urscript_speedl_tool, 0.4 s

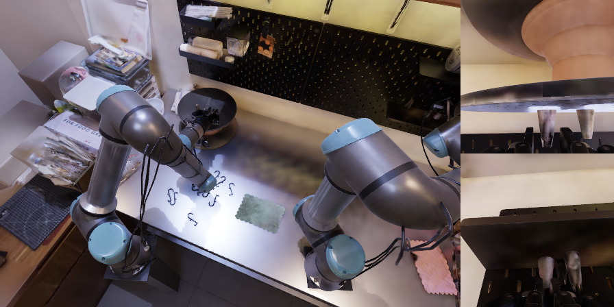R 772 678 641, 33 68 66, -89 0 45, 10. L -82 879 832, 36 29 89, -93 0 38, 31. Camera 1038, 0 83 56, 100 0 0

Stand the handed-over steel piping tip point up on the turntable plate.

speedl(in_tool([-0.006, -0.001, -0.082, 0.00, 0.00, 0.00]), a=5) # right
rq_move(255) # right
speedl(in_tool([-0.040, 0.001, -0.045, 0.00, 0.00, 0.00]), a=5) # left
rq_move(167) # left
